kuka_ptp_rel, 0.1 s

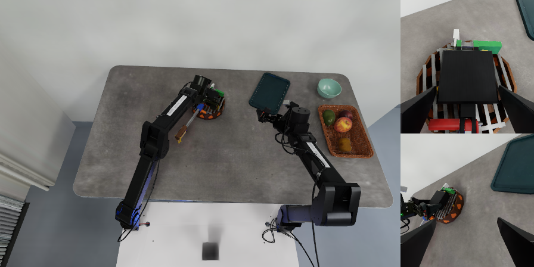R joints -2 78 51 -2 -26 28, 417 -243 188, 78 38 -50, 4 -82 -57, 88. L joints -27 145 134 -38 3 2, 575 6 89, 56 -32 -77, -50 -87 0, 86. Camera -126 47 979, 49 -1 -87, 1 -100 2

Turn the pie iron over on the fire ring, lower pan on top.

L: PTP_REL {A1 0.04, A2 -2.00, A3 -2.30, A4 0.50, A5 0.02, A6 0.02}
L: GRIP(87.6)
